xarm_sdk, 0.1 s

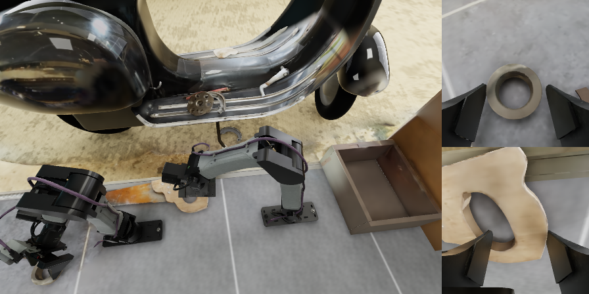R 113 48 242, 32 3 -95, -9 -99 -6, 78. L -80 540 254, -80 46 -37, 50 86 -1, 85. Camera -199 -3 1023, 55 -7 -83, -12 -99 0
right.set_servo_cartesian([113.3, 47.8, 242.4, -176.5, -18.6, -6.3])
right.set_gripper_position(758)
left.set_servo_cartesian([-80.0, 540.1, 253.5, -178.9, -68.3, 148.8])
left.set_gripper_position(832)

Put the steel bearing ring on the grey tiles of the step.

right.set_servo_cartesian([109.8, 35.8, 240.3, -179.2, -18.0, -5.0])
right.set_gripper_position(783)
left.set_servo_cartesian([-79.0, 538.3, 250.7, -178.5, -67.5, 148.2])
left.set_gripper_position(850)
